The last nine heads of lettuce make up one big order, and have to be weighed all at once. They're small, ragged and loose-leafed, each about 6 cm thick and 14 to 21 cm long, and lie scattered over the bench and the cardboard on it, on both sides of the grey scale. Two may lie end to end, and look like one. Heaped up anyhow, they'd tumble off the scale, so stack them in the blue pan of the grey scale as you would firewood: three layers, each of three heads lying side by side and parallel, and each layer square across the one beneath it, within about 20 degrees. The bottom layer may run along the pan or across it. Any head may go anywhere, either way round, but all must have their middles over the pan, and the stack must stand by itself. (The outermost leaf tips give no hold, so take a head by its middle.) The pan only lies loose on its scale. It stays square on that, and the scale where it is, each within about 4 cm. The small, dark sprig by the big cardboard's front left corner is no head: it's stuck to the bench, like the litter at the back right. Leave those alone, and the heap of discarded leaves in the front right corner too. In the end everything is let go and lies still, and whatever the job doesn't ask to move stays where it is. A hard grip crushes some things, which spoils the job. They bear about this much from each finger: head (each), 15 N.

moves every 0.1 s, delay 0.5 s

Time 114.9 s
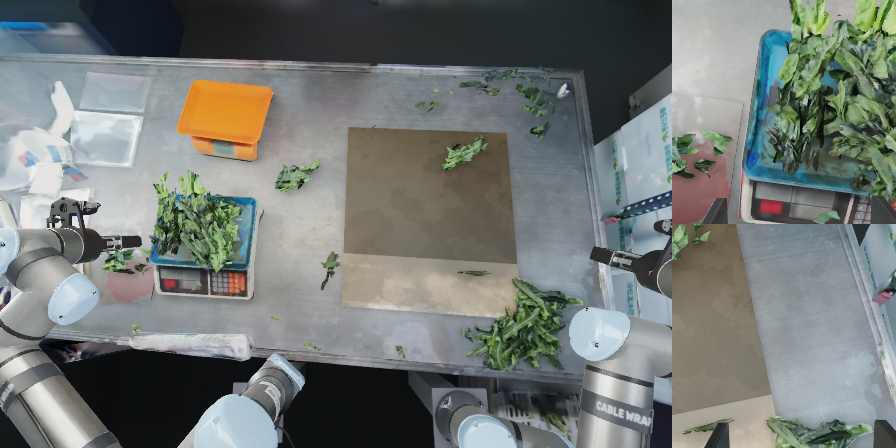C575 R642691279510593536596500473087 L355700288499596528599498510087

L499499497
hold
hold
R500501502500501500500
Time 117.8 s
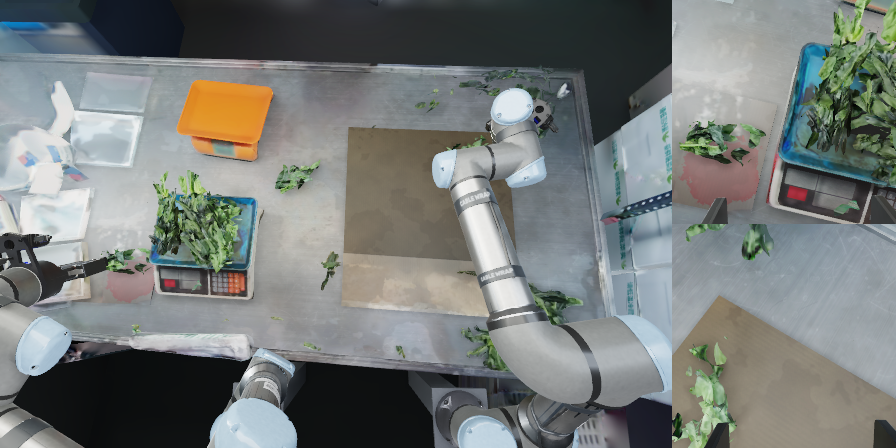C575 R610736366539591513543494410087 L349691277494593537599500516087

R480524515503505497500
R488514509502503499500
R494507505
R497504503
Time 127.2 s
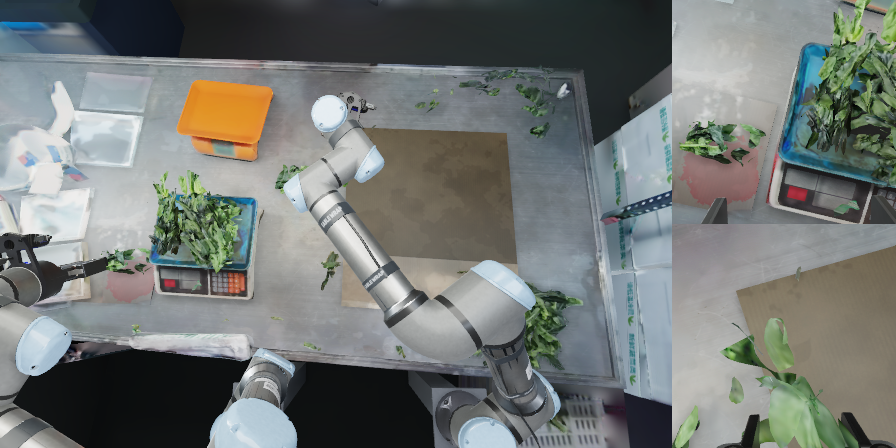C575 R498735372513596526594496467053 L349691277494593537599500516087

R377477447503452506500
R402481456503462505500
R392478446504457505500
R388476437505454506500
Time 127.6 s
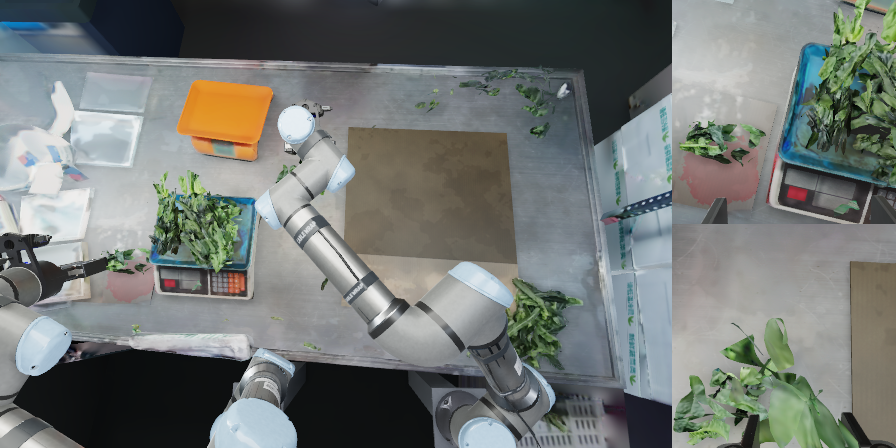C575 R466731362497596527600501509053 L349691277494593537599500516087

R411480448504463505500
R405478439505460506500
R403476433506458506500
R399473424507455507500
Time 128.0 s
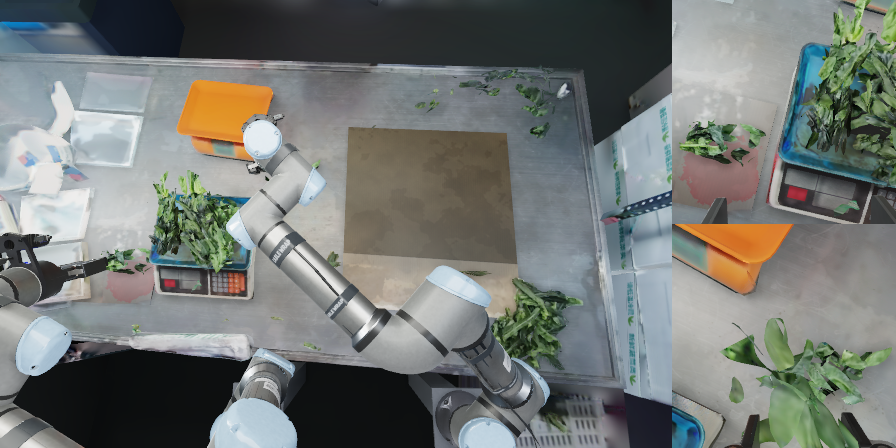C575 R444727352485596525592505539053 L349691277494593537599500516087

R420478438506464506500
R423478436507465506500
R427478436507466507500
R429477433508466507500
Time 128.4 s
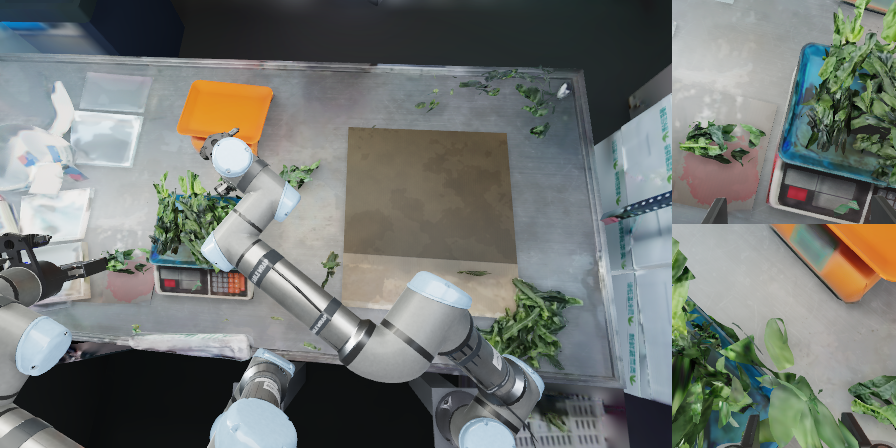C575 R421723337473594521574507567053 L349691277494593537599500516087

R433478434507467507500
R442480440507471506500
R453483450506476505500
R466487463504483504500
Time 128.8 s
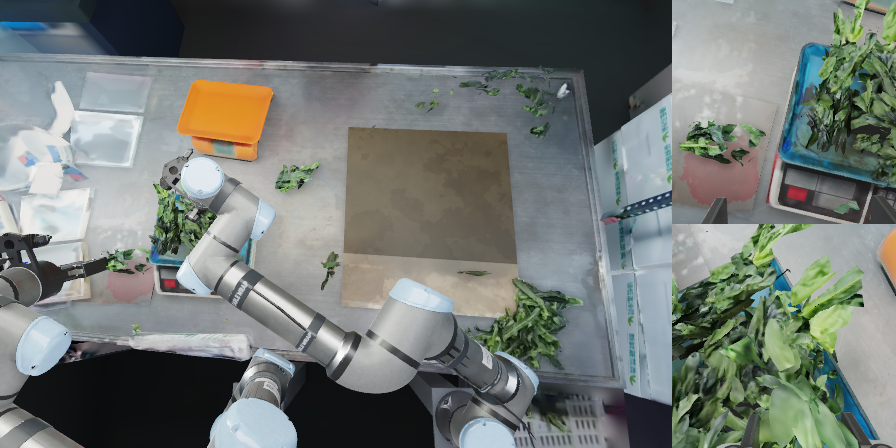C575 R399717319461591514545506589053 L349691277494593537599500516087

R478491475503489503500
R487494485502494502500
R493496492501497501500
R496497495
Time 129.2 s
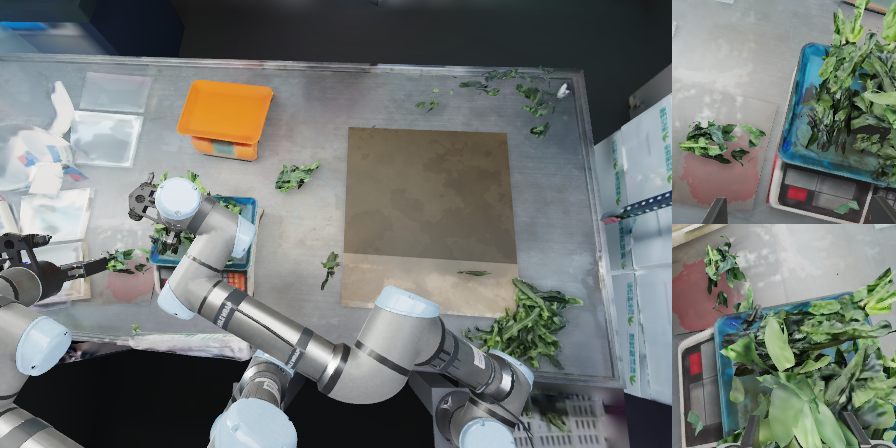C575 R384712304453588507519502598053 L349691277494593537599500516087

R498497497
R499497498
R499498498
R499499499
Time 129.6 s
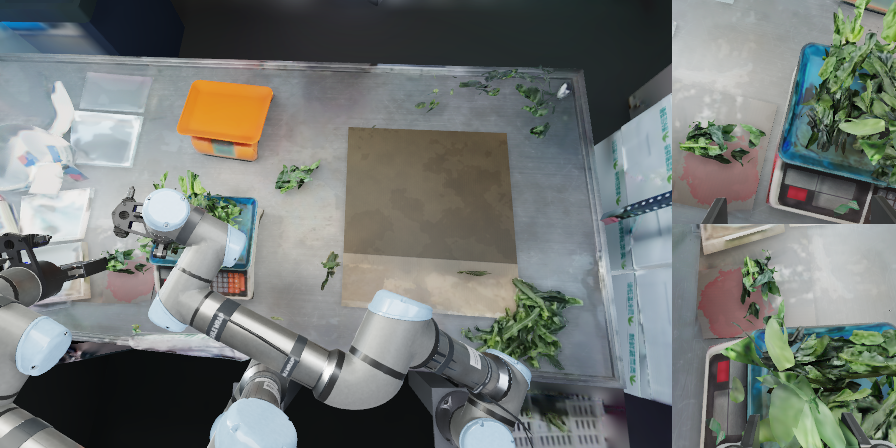C575 R380711298451587505511500599053 L349691277494593537599500516087

hold
hold
hold
hold
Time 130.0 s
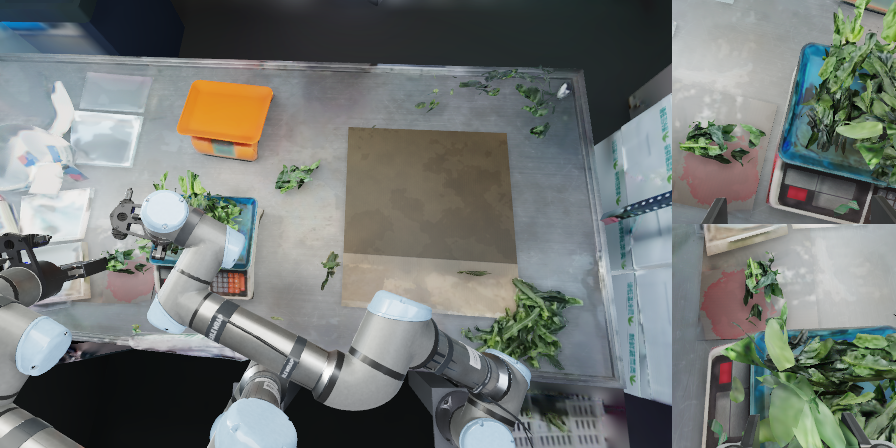C575 R379710298451587505510500599053 L349691277494593537599500516087

hold
R499513501
R498539501
R499566501
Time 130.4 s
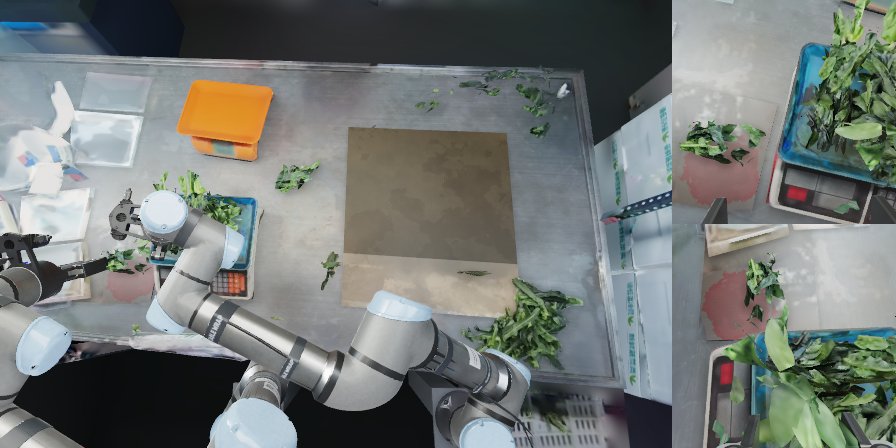C575 R379710297450587505510500599053 L349691277494593537599500516087

R501572500
R502556499
R503536499
R503519499
R502508499
R501502500
hold
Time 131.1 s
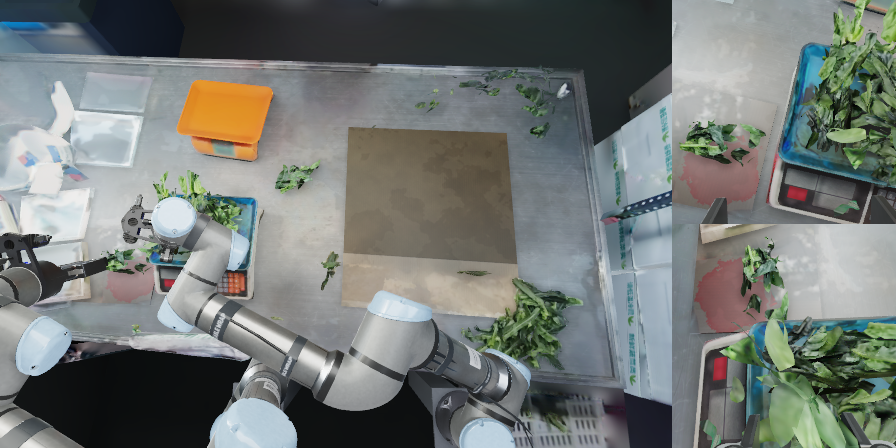C575 R378725297451587505510500599053 L349691277494593537599500516087

hold
R500498500
hold
hold
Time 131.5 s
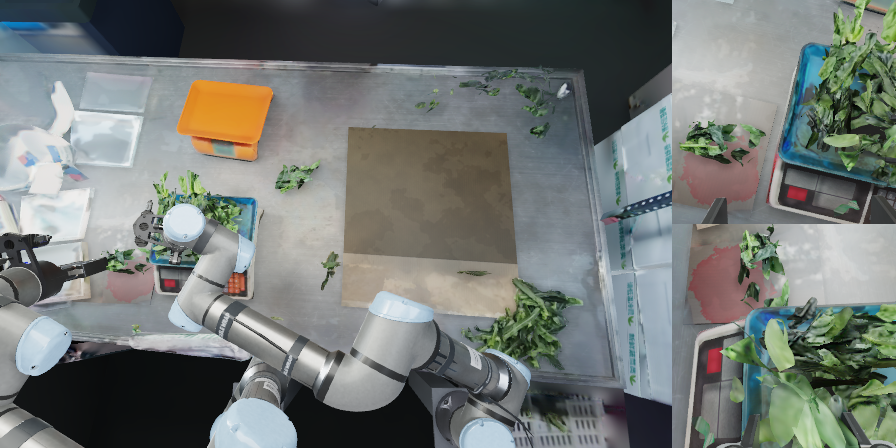C575 R379730297451587505510500599053 L349691277494593537599500516087

R500503500
R500506500
R500507500500500500509
R500506500500500500509
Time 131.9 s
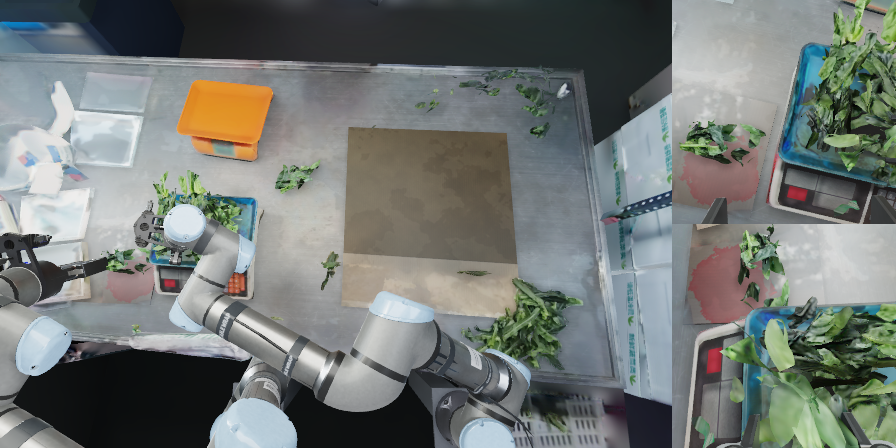C575 R379730297450587505510500599053 L349691277494593537599500516087

R500504500500500500509
R500503500500500500509
R500496500
R500489500
R500483500
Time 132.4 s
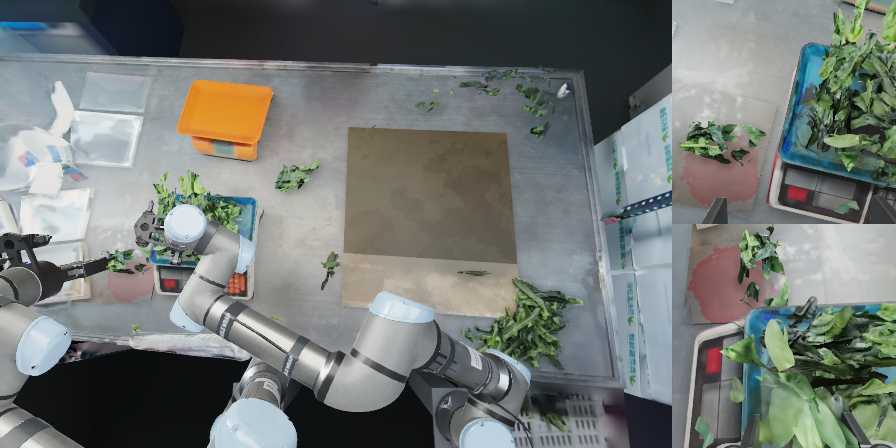C575 R379731297450587505510500599053 L349691277494593537599500516087

R500477500
R500475500
R500474500
R500474500
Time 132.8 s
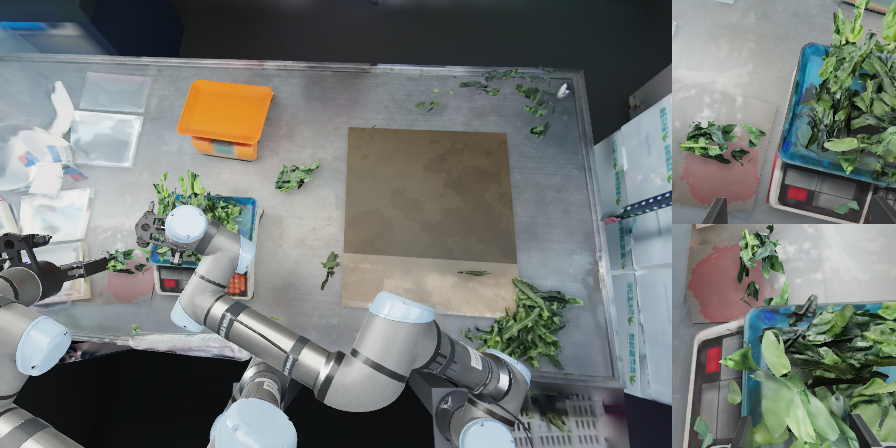C575 R379731297450587505510500599062 L349691277494593537599500516087

R500477500
R500477500500500500525
R500477500500500500525
R500479500500500500525
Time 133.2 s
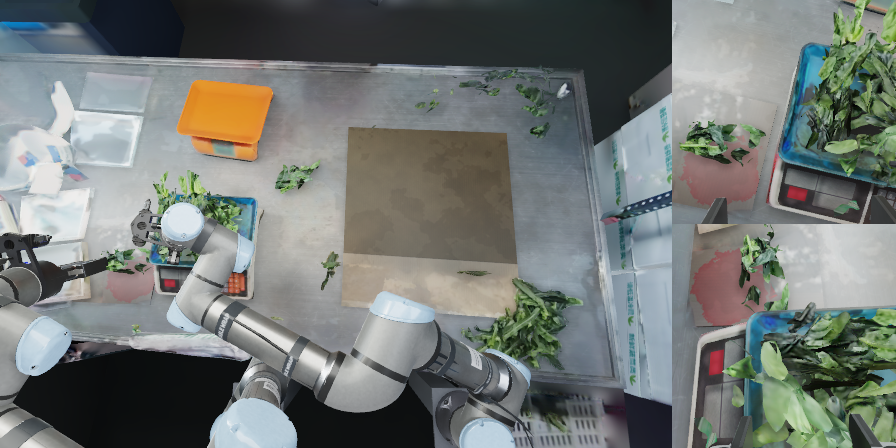C575 R379726297450587505510500599062 L349691277494593537599500516087

R500485500500500500525
R500491500500500500516
R500497500
hold
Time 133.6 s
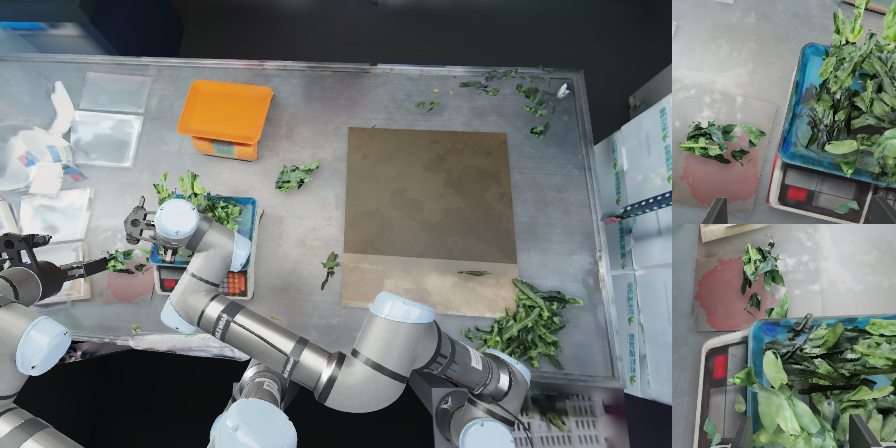C575 R379721297450587505510500599062 L349691277494593537599500516087

hold
hold
R505499505
R522493516500503499500
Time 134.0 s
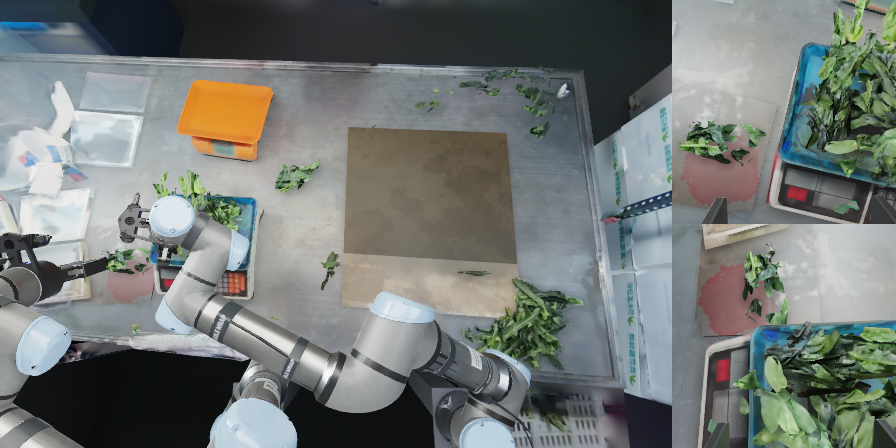C575 R379716297450586505510500599086 L349691277494593537599500516087

R548485532499508499500
R581476549499513498500
R617467563499519497500
R601472553499516498500
R627469557499520497500
R597477540499515498500
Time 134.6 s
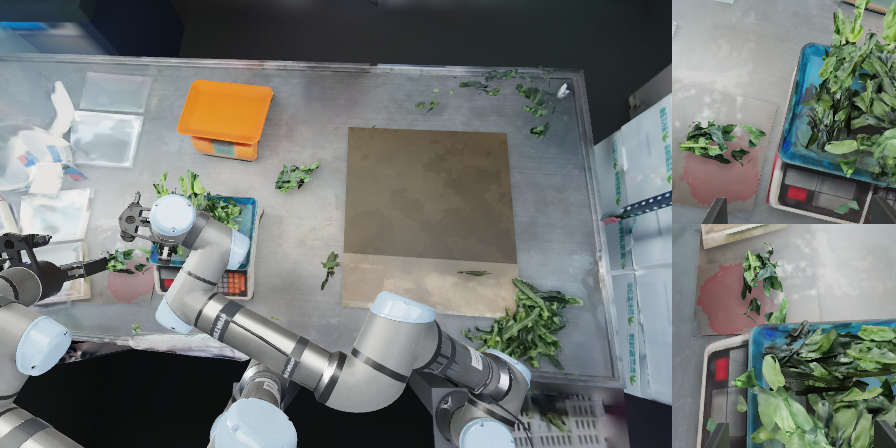C575 R382716299451587506511500599087 L349691277494593537599500516087

R628474543499519497500
R600480531499515498500
R636478532498520498500
R607483523499516498500
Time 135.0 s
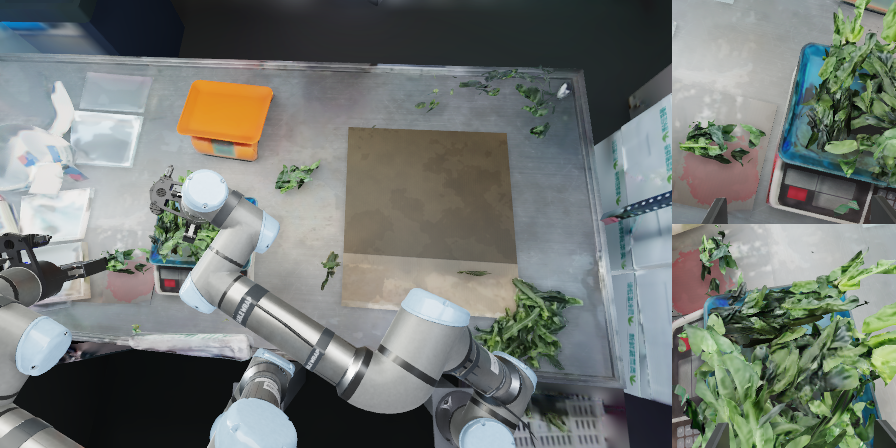C575 R405709314454588511525501597087 L349691277494593537599500516087

R643482520498521498500
R612487513499516498500
R646488506498521497500
R613491502499517498500
